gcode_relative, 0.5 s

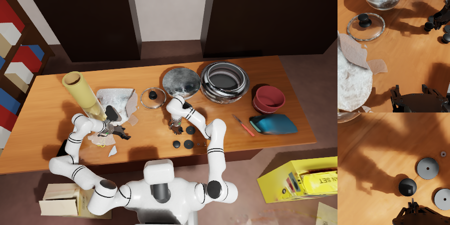R 376 -76 49, 0 0 -100, -64 -77 0, 8. L 359 221 102, 24 -35 -90, -82 -58 0, 61. Camera -109 -41 1102, 51 1 -86, -3 -100 -2

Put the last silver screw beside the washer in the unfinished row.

T1 G91 G1 X17.9 Y-128.5 Z-0.1 A0.1 B0.0 C0.2 S0.0
T2 G91 G1 X0.0 Y0.0 Z0.0 A0.0 B0.0 C0.0 S61.7
